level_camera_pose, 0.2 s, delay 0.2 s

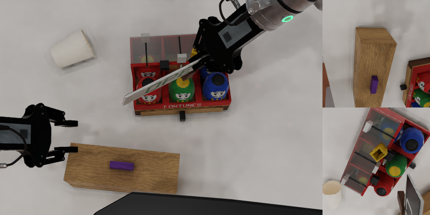R 58 512 275, -51 86 -5, 48 24 -84, 4. L -145 541 161, 59 78 20, -3 -22 97, 33. Camera 764, 0 93 36, 100 0 0
R514628319449586495548524416004 L464635290559578520497478597033

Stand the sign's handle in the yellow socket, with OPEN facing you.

R518627335457590508495507400000 L464635290559578520497478597034
